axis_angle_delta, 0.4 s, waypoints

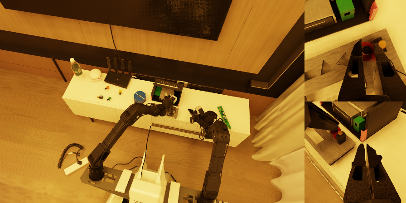R 472 -159 125, 65 69 -31, 73 -69 -1, 0. L 503 -35 67, 66 -29 -69, -39 -92 2, 9. Camera -202 -51 1320, 49 12 -86, 24 -97 1

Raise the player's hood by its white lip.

right position: 0.0 0.0 0.0; rotation: 0.60 -0.78 0.20 0.2
left position: -0.3 0.0 1.1; rotation: 0.73 0.55 0.39 0.5; gripper: 0.0
